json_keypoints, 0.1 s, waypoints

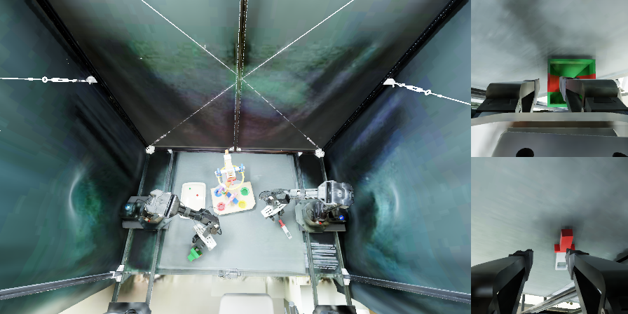R -31 -246 53, -38 -24 -89, 50 -86 2, 31. L -188 216 34, -50 50 -71, -70 -71 -1, 23. Camera -218 19 1240, 44 -2 -90, 1 -100 2
{"right": {"points": [15.3, -217.2, 159.9, -43.4, -223.9, 52.4, -17.6, -268.1, 53.2]}, "left": {"points": [-128.0, 155.7, 119.4, -202.8, 200.6, 34.3, -172.9, 230.8, 34.6]}}

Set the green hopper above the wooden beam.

{"right": {"points": [15.4, -216.4, 159.4, -43.7, -223.5, 52.0, -17.4, -268.8, 53.2]}, "left": {"points": [-128.3, 155.9, 118.8, -202.0, 202.1, 33.8, -174.0, 230.0, 33.9]}}
